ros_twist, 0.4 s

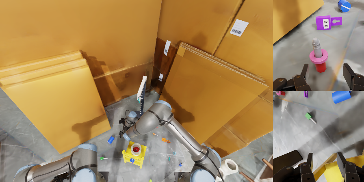R 441 184 357, -31 38 -87, 64 -59 -49, 43. L 203 739 67, 78 -45 -43, -55 -83 -13, 59. Camera -73 52 1576, 70 -1 -72, 0 -100 2

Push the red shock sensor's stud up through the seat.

right_twist: {linear: {x: 0.001, y: 0.001, z: 0.000}, angular: {x: 0.00, y: 0.00, z: 0.00}}
right_gripper: {position: 0.043}
left_twist: {linear: {x: -0.010, y: 0.003, z: -0.033}, angular: {x: -0.23, y: 0.02, z: 0.36}}
left_gripper: {position: 0.059}
